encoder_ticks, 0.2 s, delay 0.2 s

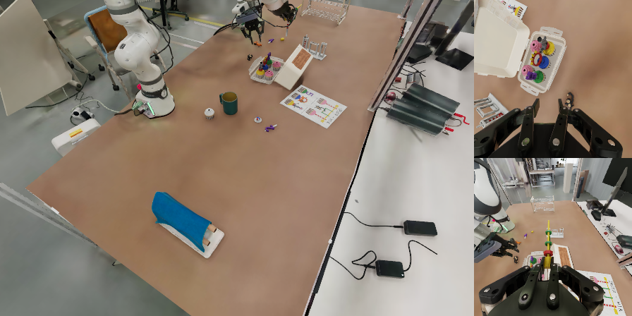R joints 15 -2 19 -119 58 136 -88, 473 -64 366, 6 74 -67, 100 -9 0, 17. L joints 21 21 -88 -143 60 134 -44, 241 103 130, 32 -1 -95, -87 -39 -29, 46. Camera 861 -1148 858, -32 50 -81, 86 50 -3
2222,2030,2266,688,2705,3599,1052,17,2282,2285,1050,426,2725,3578,1551,46

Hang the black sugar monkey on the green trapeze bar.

2222,2030,2266,688,2705,3599,1052,0,2234,2385,1132,413,2728,3590,1693,46
